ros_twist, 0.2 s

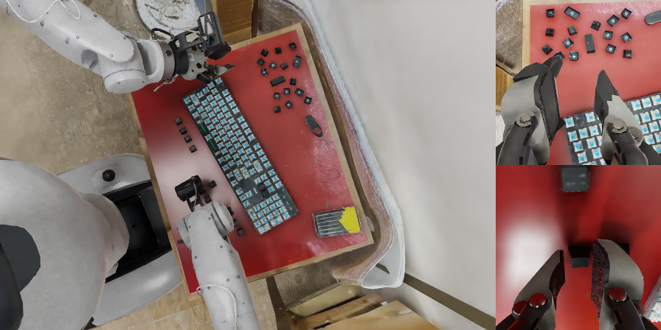R 284 -77 17, 2 0 -100, 99 12 2, 20. L 460 248 212, 82 -11 -57, -12 -99 1, 23. Camera 383 -48 1068, 3 7 -100, 92 -40 0

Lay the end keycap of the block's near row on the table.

right_twist: {linear: {x: -0.001, y: 0.003, z: 0.001}, angular: {x: 0.00, y: 0.00, z: 0.00}}
right_gripper: {position: 0.019}
left_twist: {linear: {x: 0.000, y: 0.000, z: 0.000}, angular: {x: 0.00, y: 0.00, z: 0.00}}
left_gripper: {position: 0.023}
